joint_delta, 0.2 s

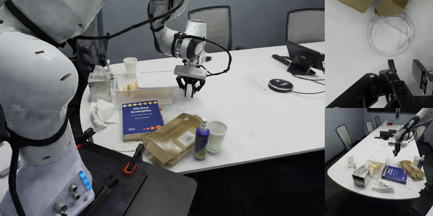R joints -16 52 5 -92 -5 145 -15, 673 -125 114, 1 3 -100, -9 100 3, 29. Camera -231 -366 674, 76 32 -57, 39 -92 0

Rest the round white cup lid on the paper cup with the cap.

R514533486532486499506501
